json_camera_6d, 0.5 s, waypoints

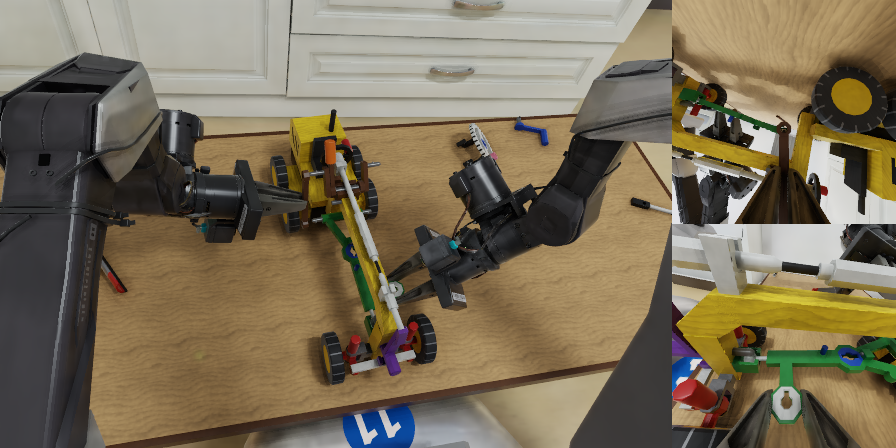R 81 89 733, -77 45 44, -26 -87 42, 25. L -53 -31 731, 91 3 42, -30 -65 70, 8. Camera 992, 12 -57 -81
{"right": {"position": [0.081, 0.089, 0.733], "rotation": [-0.574, -0.206, -0.792, -0.264, -0.869, 0.418], "gripper": 0.025}, "left": {"position": [-0.053, -0.031, 0.731], "rotation": [-0.296, 0.762, 0.576, -0.300, -0.646, 0.702], "gripper": 0.008}}

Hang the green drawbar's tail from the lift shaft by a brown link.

{"right": {"position": [0.081, 0.088, 0.732], "rotation": [-0.573, -0.205, -0.793, -0.264, -0.870, 0.416], "gripper": 0.000}, "left": {"position": [-0.037, -0.035, 0.734], "rotation": [-0.297, 0.760, 0.578, -0.299, -0.649, 0.700], "gripper": 0.000}}
